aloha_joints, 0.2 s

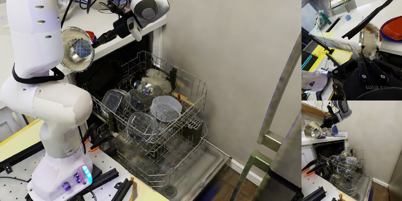R joints 20 13 -13 -119 45 85 67, 381 244 134, -63 60 -50, 78 43 -46, 2. Camera -229 -538 711, 57 45 -68, 62 -79 -1
[0.345, 0.222, -0.220, -2.069, 0.787, 1.476, 1.170, 0.03]

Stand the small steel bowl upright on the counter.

[0.365, 0.153, -0.215, -2.176, 0.903, 1.483, 1.411, 0.00]
